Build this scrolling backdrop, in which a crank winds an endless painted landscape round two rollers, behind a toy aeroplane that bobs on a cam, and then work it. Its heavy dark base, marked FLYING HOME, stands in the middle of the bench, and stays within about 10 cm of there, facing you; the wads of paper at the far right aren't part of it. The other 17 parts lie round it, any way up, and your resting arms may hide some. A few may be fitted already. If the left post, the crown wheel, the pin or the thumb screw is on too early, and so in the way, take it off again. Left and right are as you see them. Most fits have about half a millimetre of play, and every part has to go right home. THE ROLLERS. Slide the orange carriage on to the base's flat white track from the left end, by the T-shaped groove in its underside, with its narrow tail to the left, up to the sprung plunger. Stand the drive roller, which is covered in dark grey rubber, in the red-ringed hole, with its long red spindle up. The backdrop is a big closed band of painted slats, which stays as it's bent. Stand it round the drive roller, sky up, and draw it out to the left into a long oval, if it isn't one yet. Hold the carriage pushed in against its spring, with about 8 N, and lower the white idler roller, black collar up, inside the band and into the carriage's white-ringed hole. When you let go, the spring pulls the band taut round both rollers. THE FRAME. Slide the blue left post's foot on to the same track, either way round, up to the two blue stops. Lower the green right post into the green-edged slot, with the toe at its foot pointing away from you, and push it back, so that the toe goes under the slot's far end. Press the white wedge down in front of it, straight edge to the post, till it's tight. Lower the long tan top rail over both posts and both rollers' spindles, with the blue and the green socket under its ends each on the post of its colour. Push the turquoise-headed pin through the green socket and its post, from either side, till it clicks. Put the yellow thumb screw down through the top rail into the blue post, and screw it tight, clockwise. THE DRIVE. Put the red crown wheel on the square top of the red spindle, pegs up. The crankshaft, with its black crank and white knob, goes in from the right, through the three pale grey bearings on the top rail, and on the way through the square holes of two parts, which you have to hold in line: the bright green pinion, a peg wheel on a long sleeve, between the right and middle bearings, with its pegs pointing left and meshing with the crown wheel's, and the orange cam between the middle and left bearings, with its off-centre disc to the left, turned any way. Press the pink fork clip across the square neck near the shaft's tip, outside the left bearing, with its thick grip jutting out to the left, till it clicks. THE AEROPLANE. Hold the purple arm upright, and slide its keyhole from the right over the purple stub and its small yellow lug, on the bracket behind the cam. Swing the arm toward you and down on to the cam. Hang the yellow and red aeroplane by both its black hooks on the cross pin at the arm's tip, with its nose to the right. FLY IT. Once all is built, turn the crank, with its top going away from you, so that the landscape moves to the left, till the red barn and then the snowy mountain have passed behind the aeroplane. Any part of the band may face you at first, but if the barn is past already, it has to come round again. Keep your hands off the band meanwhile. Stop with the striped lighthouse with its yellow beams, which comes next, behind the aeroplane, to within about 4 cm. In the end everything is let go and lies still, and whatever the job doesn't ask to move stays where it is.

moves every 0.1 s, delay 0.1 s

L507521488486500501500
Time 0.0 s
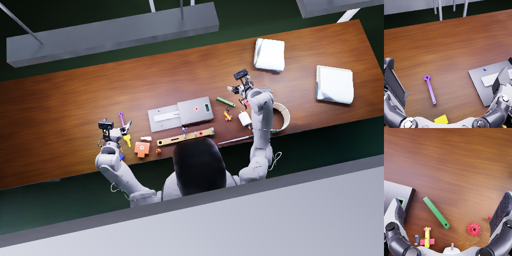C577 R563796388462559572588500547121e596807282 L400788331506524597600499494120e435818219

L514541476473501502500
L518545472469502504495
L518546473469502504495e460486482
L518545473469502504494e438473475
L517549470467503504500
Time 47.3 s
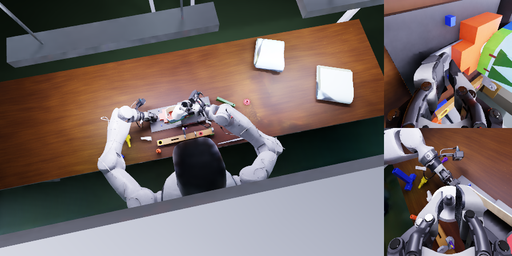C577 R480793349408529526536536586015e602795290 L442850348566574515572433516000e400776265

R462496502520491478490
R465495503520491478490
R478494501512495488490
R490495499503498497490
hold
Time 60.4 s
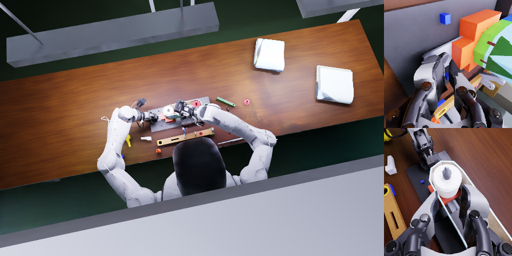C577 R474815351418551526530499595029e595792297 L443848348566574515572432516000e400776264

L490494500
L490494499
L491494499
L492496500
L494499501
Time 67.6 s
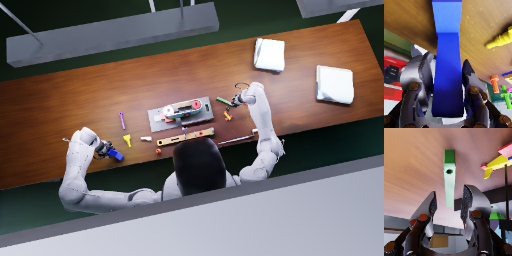C577 R564842373468594514461500408034e605795289 L377836289521597485556501583035e379736231

L500487501
L500496501
hold
hold
L509486511508494507490
L520473523516488513490
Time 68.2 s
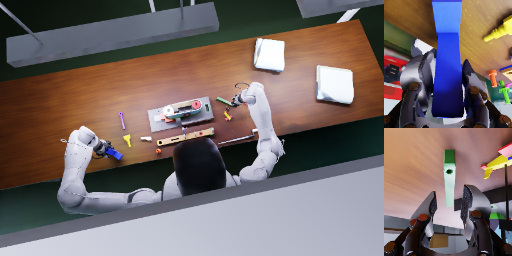C577 R564842373468594514461500408034e605795289 L377831290519597487554501584035e379735229

L534477536516481508490
L539487540512474502490
L534496537506466502490e511461531
L537499539504459501490e513465537
L540503539503455499490e516466544
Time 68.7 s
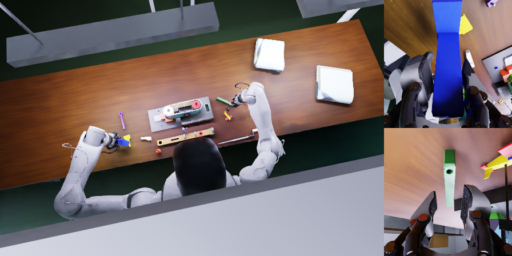C577 R564842373468594514461500408034e605795289 L391824306512599512528485595035e379730225

L543507539501450498490e520467552
L543511536499446497490e522472555
L542514534497444497490e523479557
L541515530496444496490e522489555
L539517525496447495490e519501550
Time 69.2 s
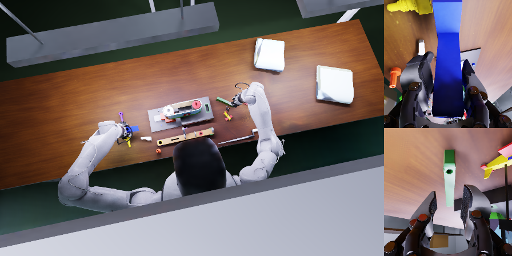C577 R564842373468594514461500408034e605795289 L405824324507596527474476593035e384723239

L537517521496453494490e507524537
L533514519498464494490e494551522
L528510520501470494490
L525509520501470493490
L520508515500471491490e502550511
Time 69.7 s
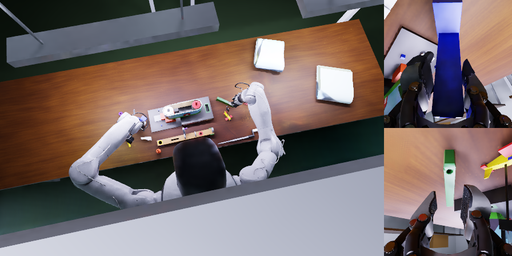C577 R564842373468594514461500408034e605795289 L419829336495596527415482550035e386738253

L516508511500472488490
L510506507499472487490
L509504505498473486490
L509504506499473486490
L510506507499472487490
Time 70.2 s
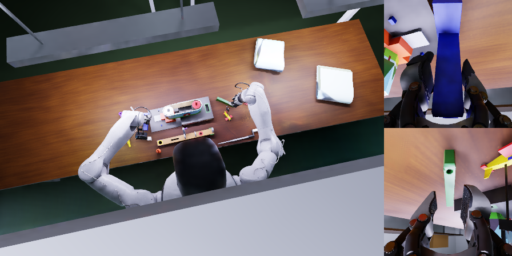C577 R564842373468594514461500408034e605795289 L424831341501597525400501500035e388758256

L516511512499483498490
L520515518499495509490
L516509512499500507490e519514520
L506502504e507512504
hold
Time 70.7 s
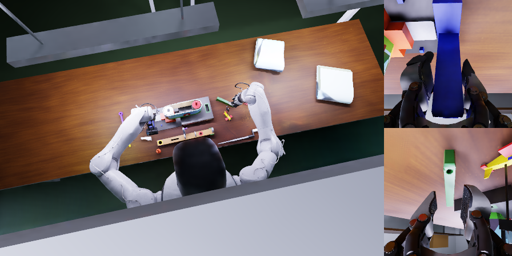C577 R564842373468594514461500408034e605795289 L430835346494597524402500480035e395768263

hold
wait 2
L502504500
L502508500
L502508500
L504504501e506512501
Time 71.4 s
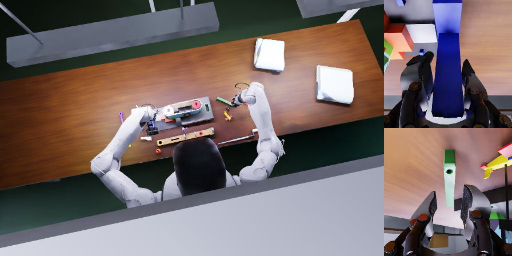C577 R564842373468594514461500408034e605795289 L431837346495597524402500479035e395770263

L506502502e507512502
L507502500
L506501499
L508501500
L508501500
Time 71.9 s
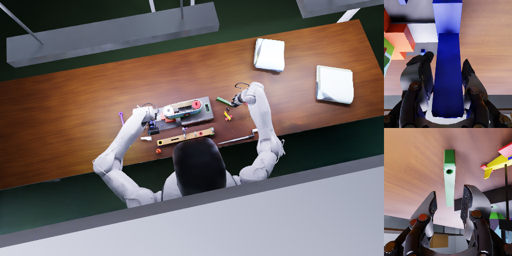C577 R564842373468594514461500408034e605795289 L432838347494597525402499478035e397773263

L508501500
L507501500
L507501500
L506501500
L506501500
L506501500
L506501500
L506501500
L506501500
L506501500
L505501500
L505501500
L505501500
L503501499
L500502498500500498490
L500502498
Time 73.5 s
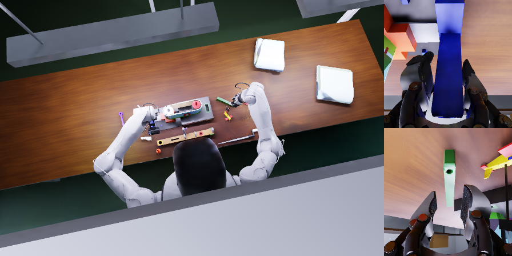C577 R564842373468594514461500408034e605795289 L433838347494597524402500478035e397773264

L498502497
L496502496500501498490
L496502496e498507493
L497502498e500507496
L500502499
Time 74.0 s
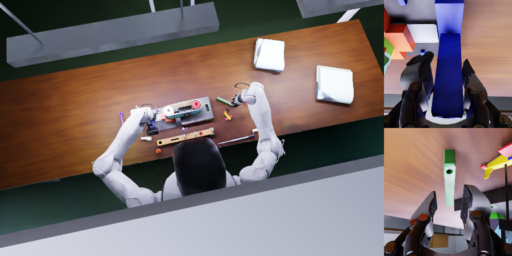C577 R564842373468594514461500408034e605795289 L431838347497597525402503479035e396774261

L501502499
L501502498
L501502498
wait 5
L501502498
L502503497
L504503498
L507503499
L507503499
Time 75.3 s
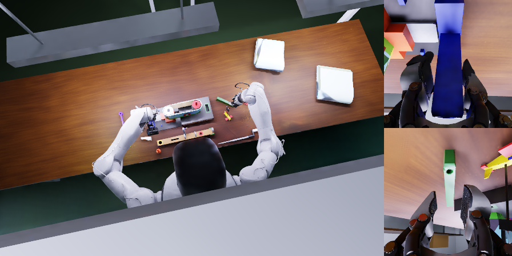C577 R564842373468594514461500408034e605795289 L432838347497597526402503478035e396775261

L508502499
L509502499
L509502499
L508502499
L508502499
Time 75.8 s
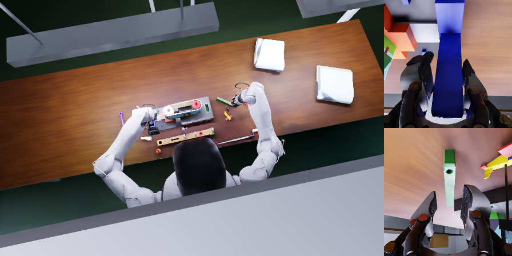C577 R564842373468594514461500408034e605795289 L432838347496597525403502478035e397775262

L508503499
L508503499
L508502499
L508502499
L508502499
L508502499
L508502499
L508502499
L508502499
L508503499
L508502499
L505502498
L503502498
L501501498
L498501497
L499501497
L500501497
L500501498
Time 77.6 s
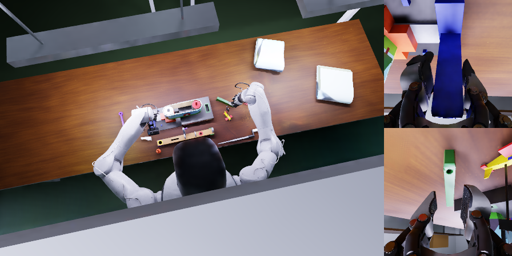C577 R564842373468594514461500408034e605795289 L432838347497597525402503479035e397775262

L500501498
L500501498
L500501498
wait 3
L502501500
L505501500
L507501501
L509501502
L508501501
L505501500
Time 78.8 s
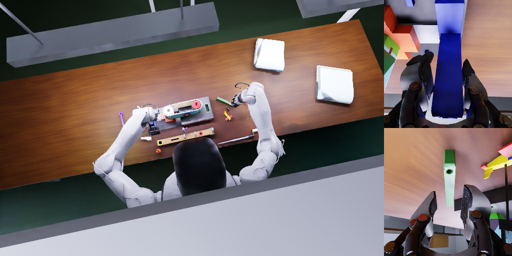C577 R564842373468594514461500408034e605795289 L434838347497597525403503478035e397775262

L505501500
L505501500
L505501500
L505501500
L505501500
L505501500
L505501500
L505501500
L505501500
L505501500
L505501500
L507501501
L508500501
L508500501
L507500501
L504500501
L504500501
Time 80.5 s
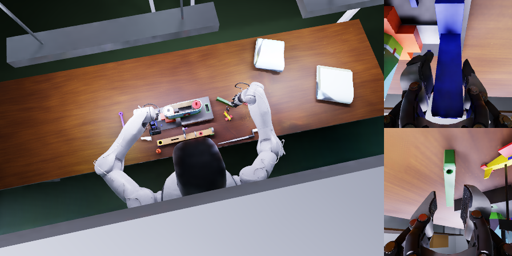C577 R564842373468594514461500408034e605795289 L435838347497597525402503478035e398775263

L504500501
L503500501
L503500501
L503500501
L503500501
L503500500
L503500500
L503500501
L503500501
L503500500
L503500500501501500518
L503500501501501500518
L502500501501500500514
L500497503
L499498503
